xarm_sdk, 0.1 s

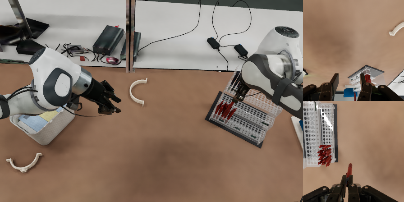R 531 -441 344, 0 4 -100, -87 50 3, 8. L 504 43 317, 4 -64 -77, 100 4 2, 44. Camera -10 -6 1097, 57 -9 -82, -3 -100 9
right.set_servo_cartesian([531.4, -440.8, 343.5, 178.5, 2.1, -119.9])
right.set_gripper_position(82)
left.set_servo_cartesian([504.1, 42.7, 317.0, 178.9, 40.0, 91.8])
left.set_gripper_position(428)

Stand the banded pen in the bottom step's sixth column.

right.set_servo_cartesian([551.2, -484.1, 348.9, 180.3, -0.3, -121.5])
right.set_gripper_position(3)
left.set_servo_cartesian([489.5, 48.7, 322.4, 180.1, 39.8, 91.7])
